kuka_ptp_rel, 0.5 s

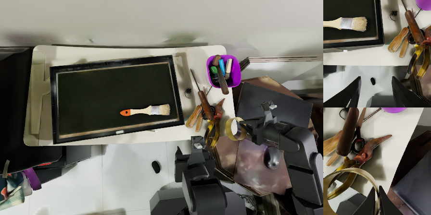R joints -41 3 20 -69 -31 0 76, 592 -63 174, 40 39 -83, 37 -90 -25, 5. L joints 41 -26 -41 101 26 41 -88, 524 180 250, 57 -2 -82, -2 -100 1, 46. Camera 562 302 768, 18 -11 -98, -9 -99 10

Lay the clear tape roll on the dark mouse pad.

R: PTP_REL {A1 0.02, A2 0.11, A3 -0.06, A4 -0.18, A5 -0.08, A6 0.05, A7 0.08}
R: GRIP(0.0)
L: GRIP(45.8)
